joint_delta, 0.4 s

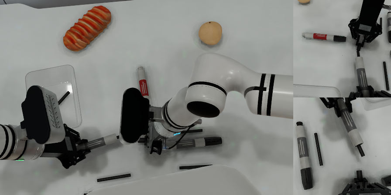R joints 57 106 33 72 -119 57 -14, 289 -5 12, 4 26 -97, 99 -15 0, 12. L joints -18 -85 125 91 -77 -55 54, 279 141 55, 10 -49 -87, -98 -21 0, 18. Camera 97 22 774, 36 -4 -93, -11 -99 0

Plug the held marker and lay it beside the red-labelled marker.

R522464524546532535494488 L500500500500500500500482
